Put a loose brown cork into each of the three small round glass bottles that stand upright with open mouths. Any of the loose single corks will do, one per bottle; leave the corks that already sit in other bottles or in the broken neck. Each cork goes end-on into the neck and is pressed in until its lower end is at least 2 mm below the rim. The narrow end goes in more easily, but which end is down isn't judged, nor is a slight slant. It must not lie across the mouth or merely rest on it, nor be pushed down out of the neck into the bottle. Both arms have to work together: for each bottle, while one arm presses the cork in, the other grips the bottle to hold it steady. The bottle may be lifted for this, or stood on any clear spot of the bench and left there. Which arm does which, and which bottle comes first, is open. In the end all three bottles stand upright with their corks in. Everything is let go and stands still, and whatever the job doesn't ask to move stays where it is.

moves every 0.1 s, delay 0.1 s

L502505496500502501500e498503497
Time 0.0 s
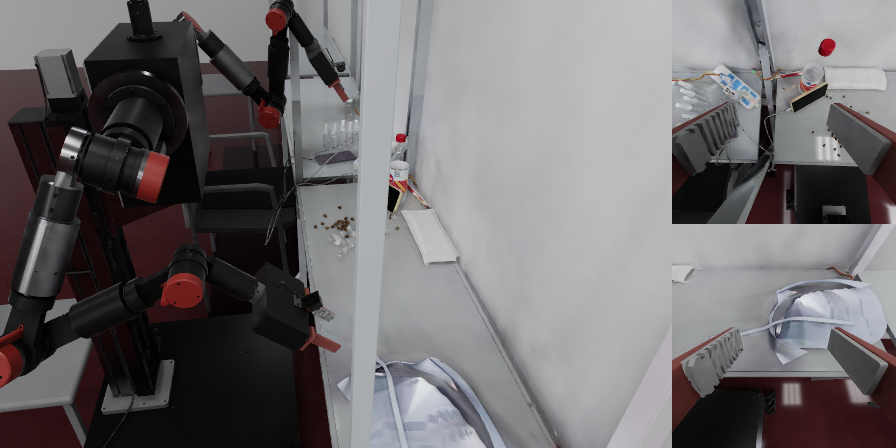C534 R499672416576564509513499401070e380649387 L506629617554584509515501401070e453636614

L503519487500505502500e492513489
L506536473500510504500e484524477
L507551462499515506500e475531467
L505561453499517506500e467534459
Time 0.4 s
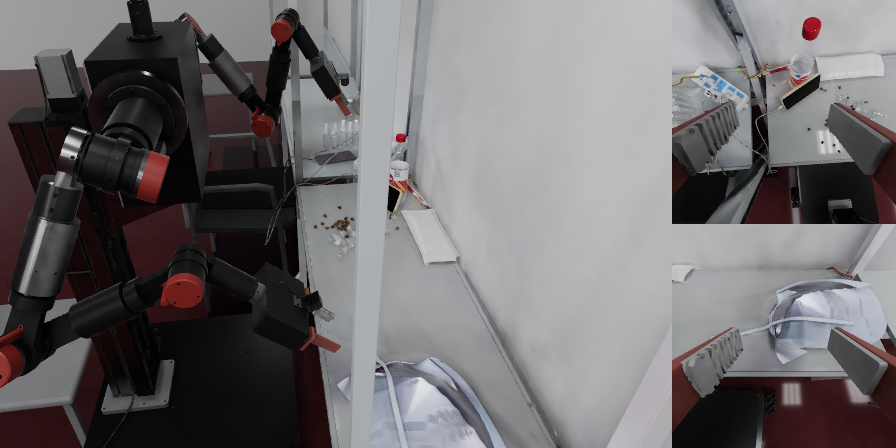C534 R499672416576564509513499401070e380649387 L509640608551586502502502400070e448642608

L499566447499518505500e460533454
L493567444499518505500e455528452
L488565445500518505500e454521453
L485557451500516503500e456514457
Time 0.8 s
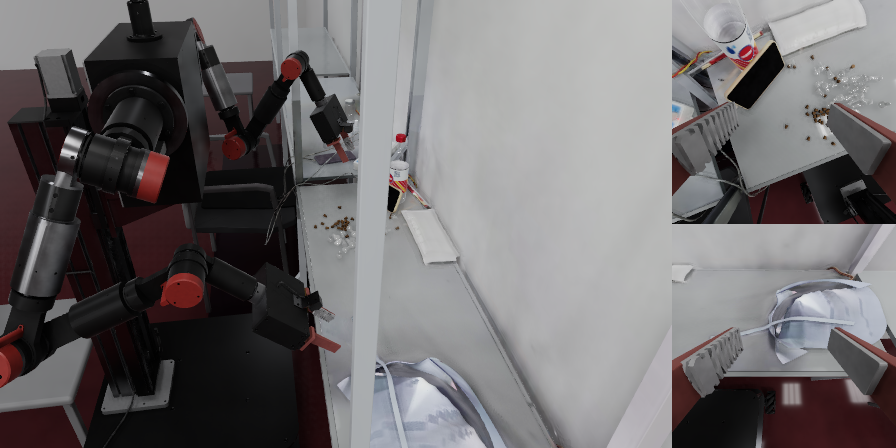C534 R499672416576564509513499401070e380649387 L509668584544589488472501404070e432654589

L483546459500512502500e461508463
L484535469500509502500e470504473
L490520482500505502500e483501484
L494509495e494500495
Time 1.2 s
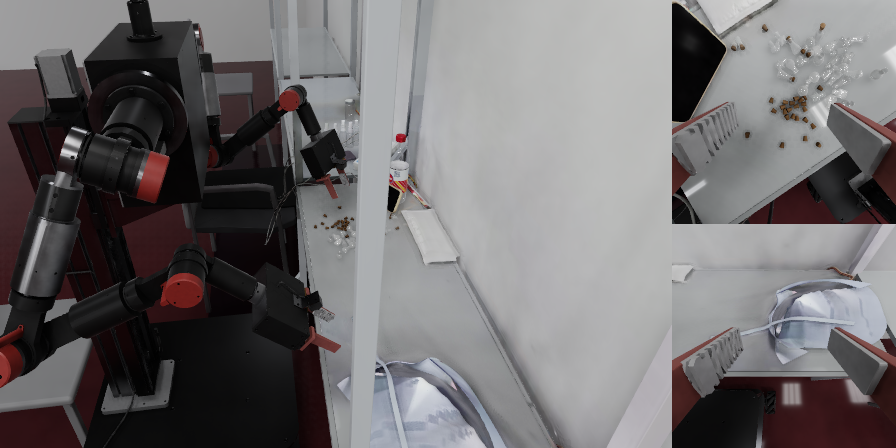C534 R499672416576564509513499401070e380649387 L504685567540590480456500410070e417658574

L497503501
L498501503
L498501502
L498501502
L499500502
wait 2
R501503504501499501500e503502502
R505511516502497502500e510509507
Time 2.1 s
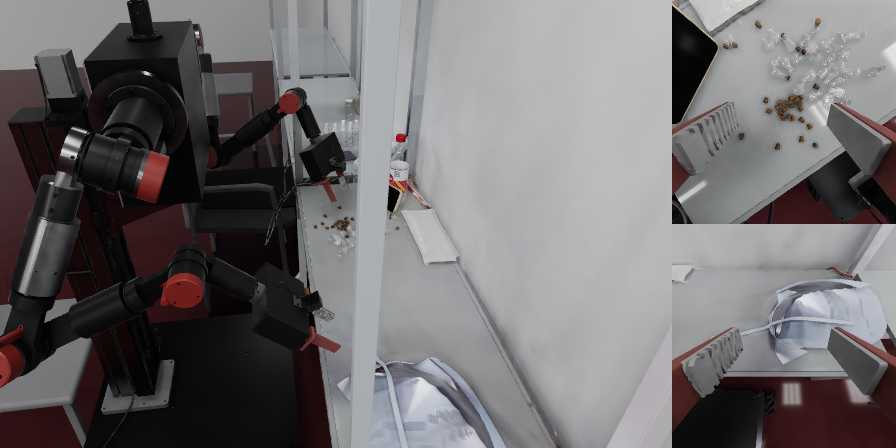C534 R499672417576564510513500401070e382651388 L503686566539590480455500411070e416658573

R511521533504493504500e520517515
R515527552506488505500e530522522
R518528570507484505500e539525527
R518525587506479505500e549525531
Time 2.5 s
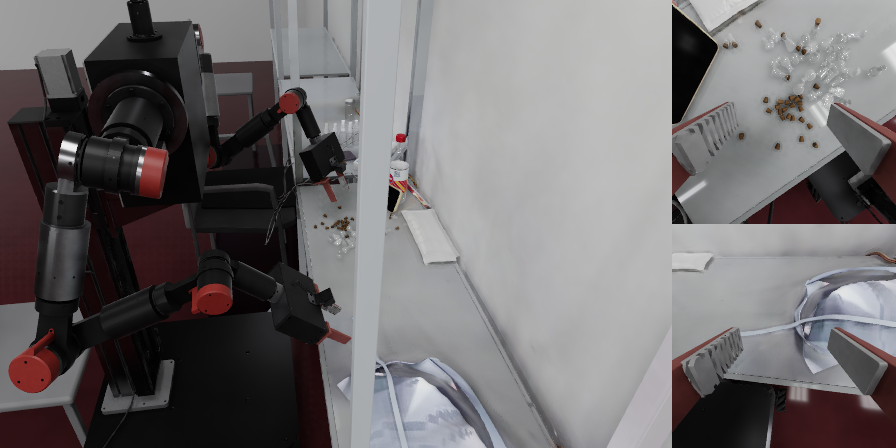C534 R504682434569568524527507404070e390657394 L503686566539590480455500411070e416658573

R517518600504474504500e557522535
R512510606503471502500e561516536
R505503605500470500500e561509536
R500499598497469497500e560502535
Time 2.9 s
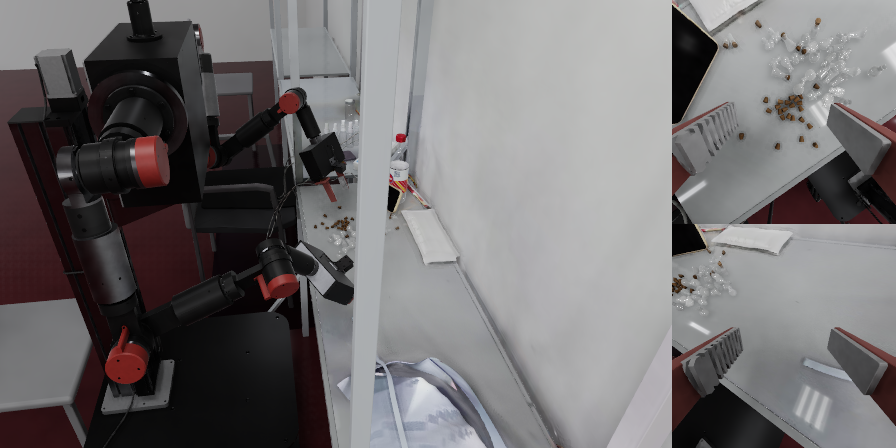C534 R510691482547570554566513426070e417665410 L503686566539590480455500411070e416658573

R496496586495470496500e556496532
R493496569494473495500e550492528
R493496553494478495500e540490523
R495497536494484496500e530491518
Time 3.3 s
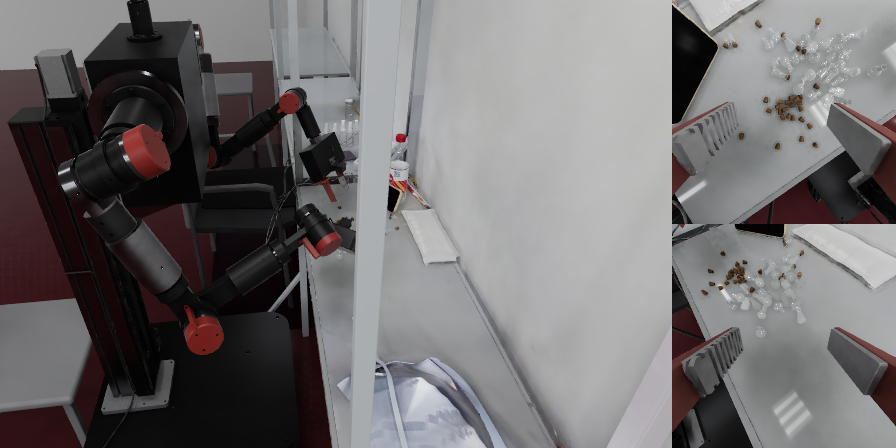C534 R508690511528572563589504455070e436664421 L503686566539590480455500411070e416658573

R497498520496490497500e517494510
R499499507499497499500e506498503
hold
hold
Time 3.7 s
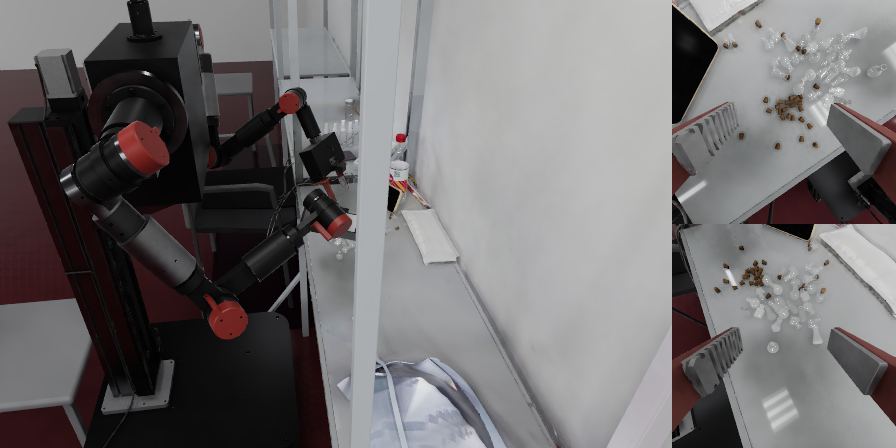C534 R506689519523575563594500466070e443662426 L503686566539590480455500411070e416658573

hold
hold
R498502505500500500460 L500504504501501502460
R496504510500500500460 L501508509503502505460
R495505512500500500462 L502509511503502506460
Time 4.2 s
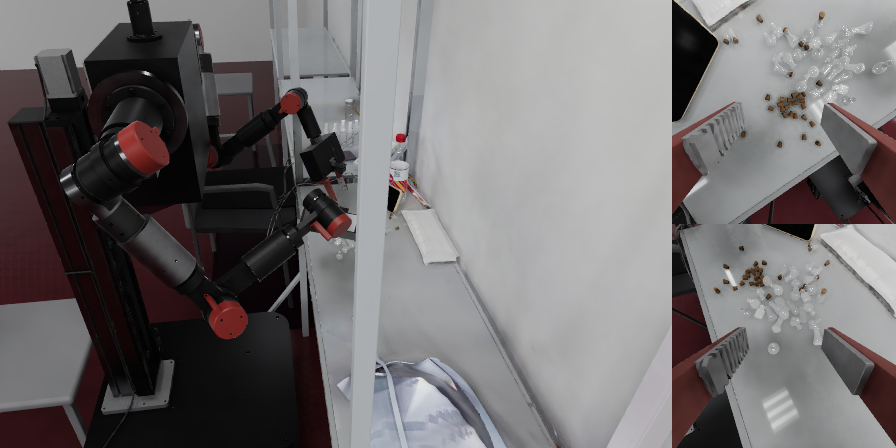C534 R506690521523574563594499466048e443662427 L503688568536592482454500411048e418658574

R495505512500500500474 L502508511503502506467
R495504511500500500486 L501507509503502506479
R496504511500500500495 L501507510503501505491
R495505511 L502508511503501506500
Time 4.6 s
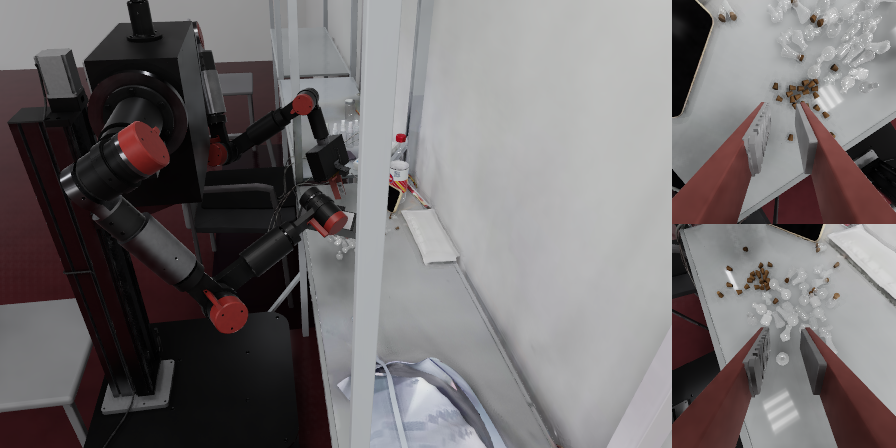C534 R504692525523574563594499466024e442661429 L504691572528595485452500412018e423656577

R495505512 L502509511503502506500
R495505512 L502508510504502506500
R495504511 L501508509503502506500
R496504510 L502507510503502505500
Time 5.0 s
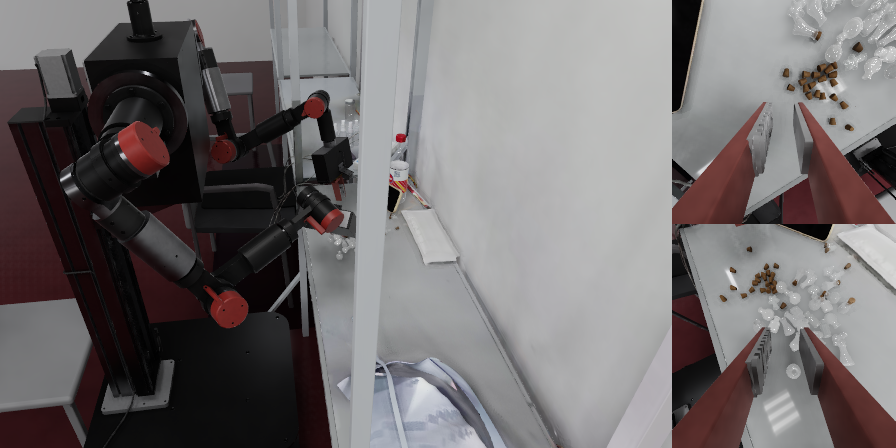C534 R502694530523574563594499466023e441661432 L504695577518598489450500414016e429655580

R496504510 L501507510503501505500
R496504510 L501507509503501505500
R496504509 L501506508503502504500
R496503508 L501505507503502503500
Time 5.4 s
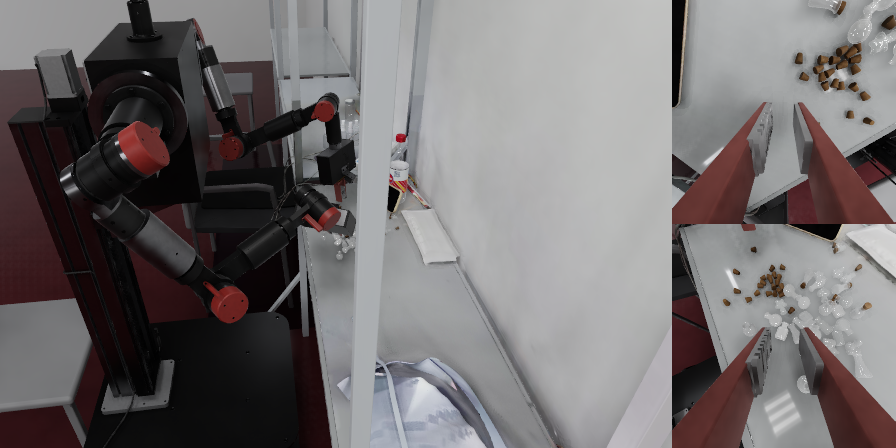C534 R500696535523574563594499466023e440661435 L505699581510599494447500415016e433653583

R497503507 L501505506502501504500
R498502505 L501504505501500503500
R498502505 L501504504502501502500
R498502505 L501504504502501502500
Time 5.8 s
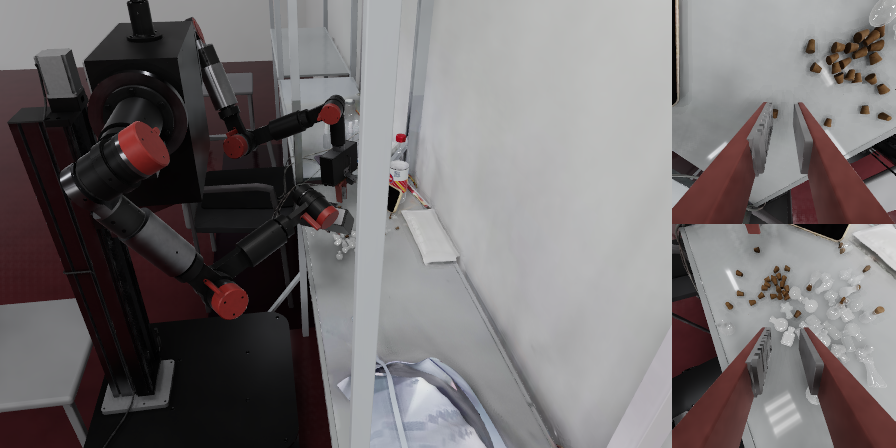C534 R499697537523574563594499466023e439661437 L504701583505600497446500416016e436652585

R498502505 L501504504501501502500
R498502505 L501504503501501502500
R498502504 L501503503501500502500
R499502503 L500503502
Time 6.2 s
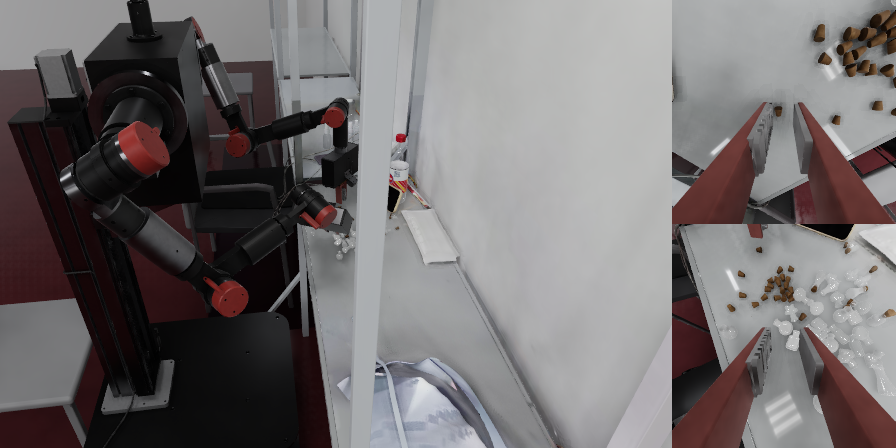C534 R498698539523574563594499466023e439660438 L504703585501600499445500416016e437651586

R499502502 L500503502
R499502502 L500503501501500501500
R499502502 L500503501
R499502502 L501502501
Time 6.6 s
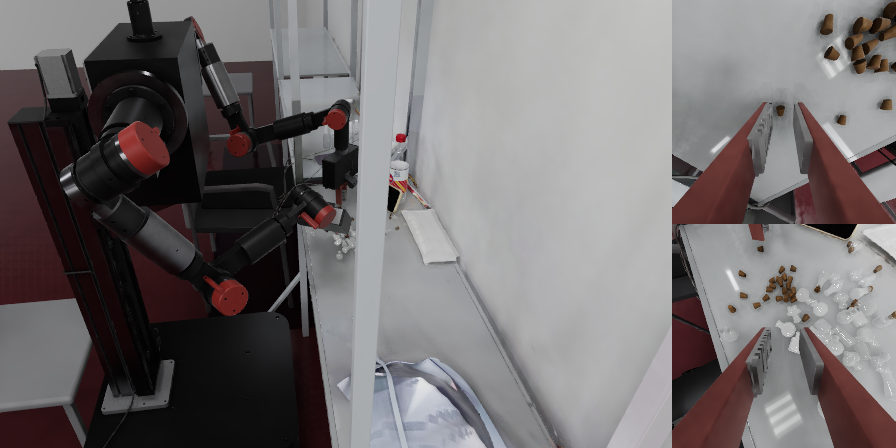C534 R498699540523574563594499466023e439660439 L504704585500600499445500416016e437651586

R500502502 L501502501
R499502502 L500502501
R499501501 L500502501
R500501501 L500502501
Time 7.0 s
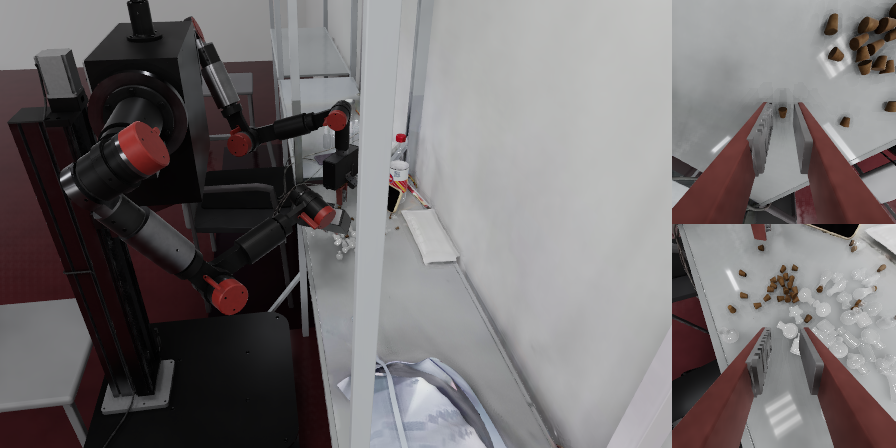C534 R497699541523574563594499466023e438660439 L505705586500600500445500416016e438651586

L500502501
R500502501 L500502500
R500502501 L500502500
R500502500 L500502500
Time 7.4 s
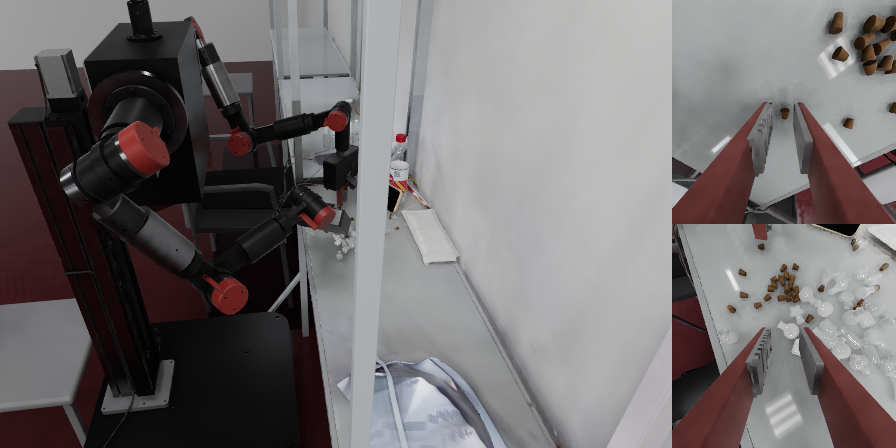C534 R497700541523574563594500466023e438660439 L505705586501600500446500416016e438651587

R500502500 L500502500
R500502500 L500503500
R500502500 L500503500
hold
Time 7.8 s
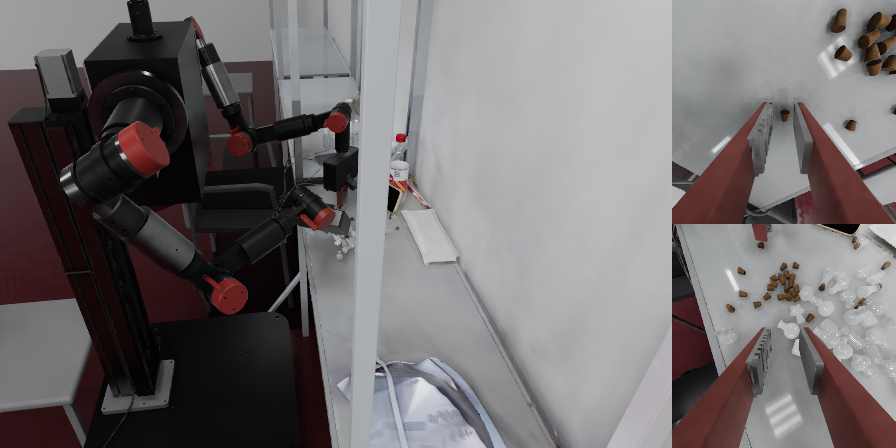C534 R497701542523574563594500466023e438660439 L505706586501600500445500416016e437651587

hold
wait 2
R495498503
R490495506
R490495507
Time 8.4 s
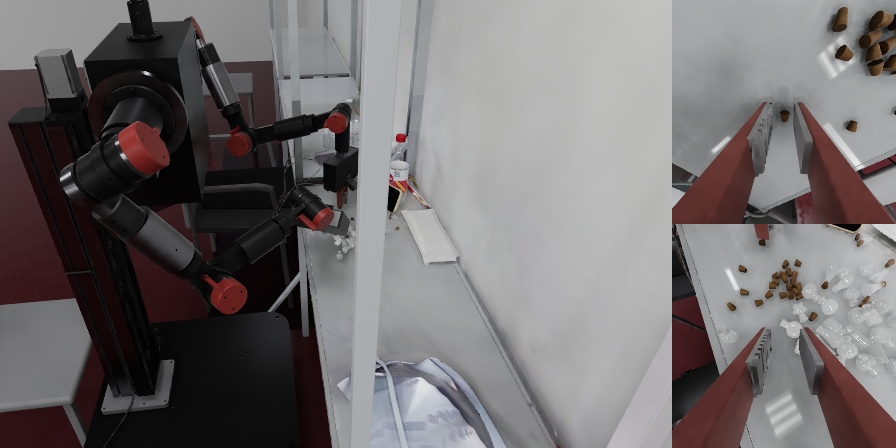C534 R496701542523575562594500466023e437660440 L505706586500600500445500416016e437651587

R491496507
R491498506
R492498505
R493498504
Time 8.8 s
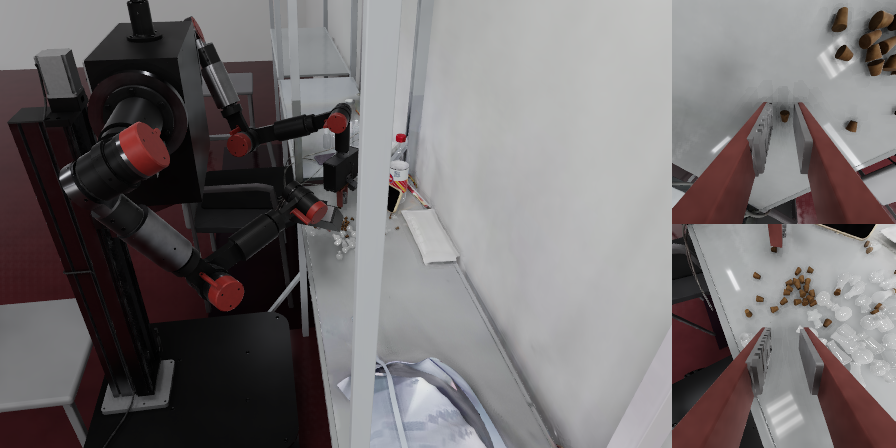C534 R492700545523575562594500466023e435660441 L505706586501600500445500416016e437651587

R494499504
R494500504
R494500504
R495500504
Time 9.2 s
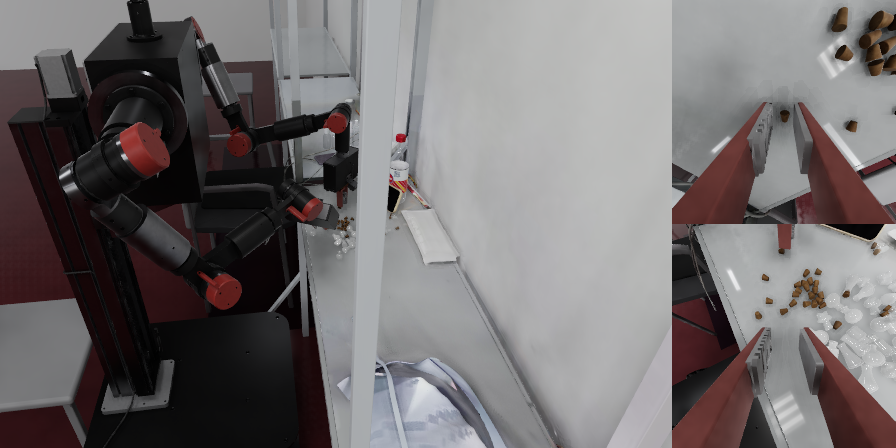C534 R489699547523575562594500466023e434660442 L505706586501600500445500416016e437651587

R496500503
R496500502
R497500502
R497501502
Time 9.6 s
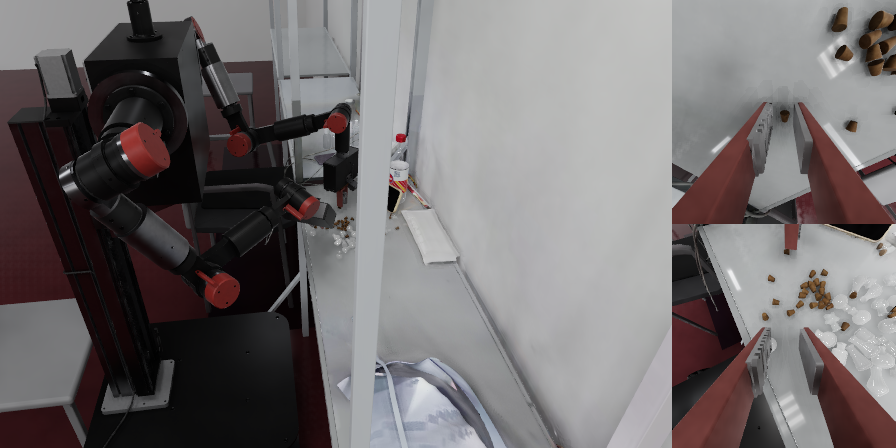C534 R487699548523575562594500466023e433660443 L505706586501600500445500416016e437651587

R497501502
R497501502
R498501502
R498501501
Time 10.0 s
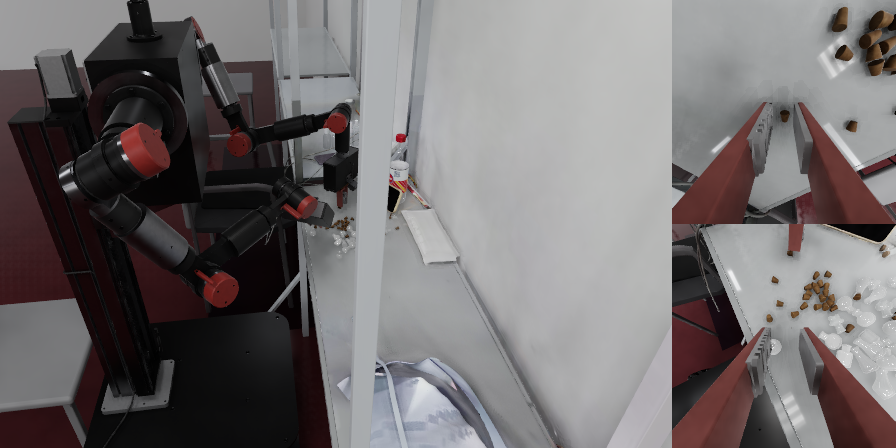C534 R486699549523575563594500466023e432660444 L505706586501600500445500416016e437651587

R498501501
R498501502
R498501502
R498501501
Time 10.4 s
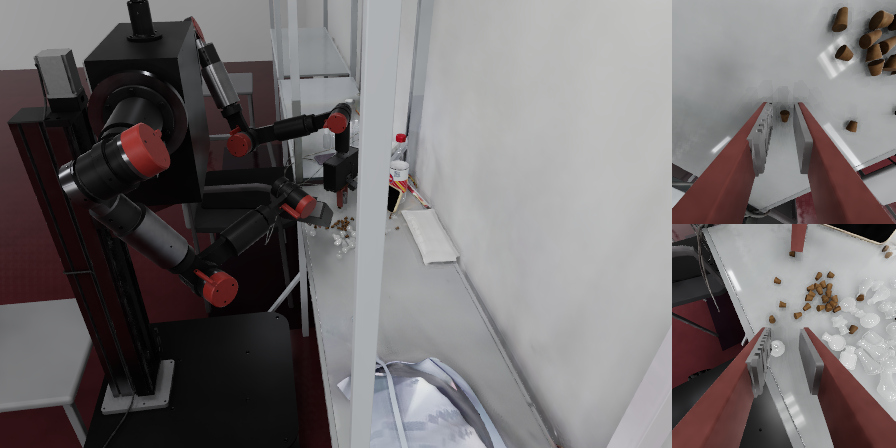C534 R485700550523574563594499466023e431660444 L505706586500600500445500416016e437651587

R498501501
R499502501
R499502501
R498502501
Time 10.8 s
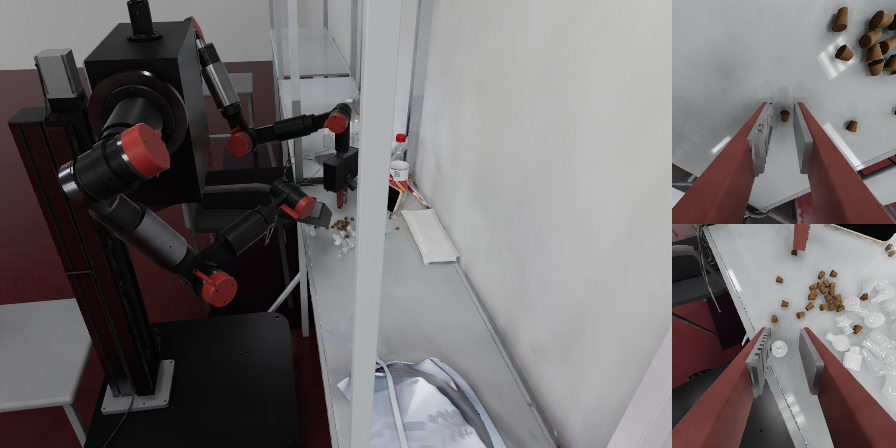C534 R485700550523574563594499466023e431660444 L505706586500600500445500416016e437651587

R498502501
hold
hold
hold
